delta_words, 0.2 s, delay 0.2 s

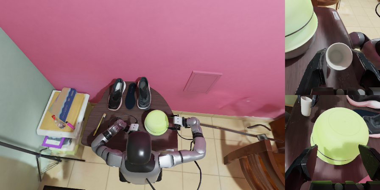R 211 1037 364, -80 57 18, 8 -18 98, 69. L 6 1105 287, 80 51 -31, -24 -20 -95, 38. Camera 1205, 2 87 49, 100 -2 0

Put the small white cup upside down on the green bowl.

R left 24 up 22 near 10 tipaway 7 ccw 3 tipleft 11 close 1 L right 7 up 31 away 19 tipnear 12 ccw 5 tipright 16 close 14
